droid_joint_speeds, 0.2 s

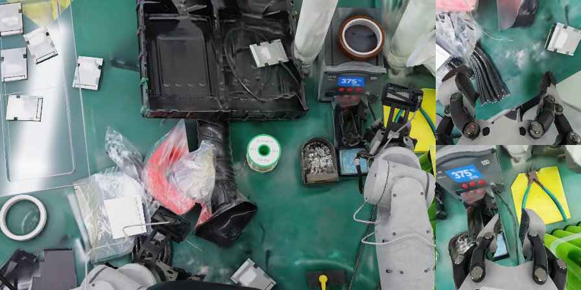R joints -68 -67 80 -92 -70 18 59, 548 -320 98, 68 -10 -73, -14 -99 0, 30. L joints 83 -52 -39 -132 60 38 -68, 229 73 81, 29 -30 -91, -38 -91 18, 99. Camera 180 -13 1294, 24 2 -97, 10 -99 0

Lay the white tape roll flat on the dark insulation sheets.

[0.00, 0.00, 0.00, 0.00, 0.00, 0.00, 0.00, 0.74, 0.07, 0.20, -0.28, -0.04, 0.06, -0.10, -0.15, 0.12]
